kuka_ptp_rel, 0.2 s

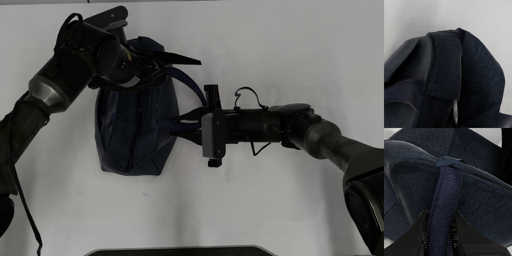R joints 21 113 -57 -81 -53 11, 337 2 135, 16 91 -39, 88 5 47, 16. L joints -27 111 -98 -2 59 -39, 413 63 175, 27 -22 -94, 16 -95 27, 2. Camera 11 -22 940, 37 0 -93, -1 -100 0

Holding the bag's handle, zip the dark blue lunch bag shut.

R: GRIP(10.8)
L: PTP_REL {A1 1.16, A2 0.40, A3 -0.73, A4 -3.39, A5 0.74, A6 -4.43}
L: GRIP(0.1)
